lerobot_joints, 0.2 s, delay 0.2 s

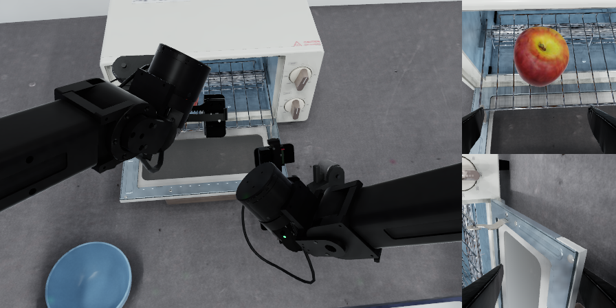R joints 56 95 40 6 41 126, 300 -60 49, 80 4 -59, -59 -4 -81, 63. L joints -41 91 67 -27 -27 -27, 364 90 150, 71 -4 -70, -6 -100 -1, 91. Camera -38 38 605, 57 -6 -82, -11 -99 0
{"right_j1.pos": 56.4, "right_j2.pos": 95.1, "right_j3.pos": 40.3, "right_j4.pos": 6.0, "right_j5.pos": 40.8, "right_j6.pos": 126.1, "right_grip.pos": 68, "left_j1.pos": -41.1, "left_j2.pos": 90.7, "left_j3.pos": 67.1, "left_j4.pos": -26.9, "left_j5.pos": -27.0, "left_j6.pos": -27.5, "left_grip.pos": 98}

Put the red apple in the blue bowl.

{"right_j1.pos": 56.4, "right_j2.pos": 95.1, "right_j3.pos": 40.3, "right_j4.pos": 6.0, "right_j5.pos": 40.8, "right_j6.pos": 126.1, "right_grip.pos": 68, "left_j1.pos": -41.5, "left_j2.pos": 94.0, "left_j3.pos": 70.9, "left_j4.pos": -28.7, "left_j5.pos": -29.0, "left_j6.pos": -29.8, "left_grip.pos": 100}
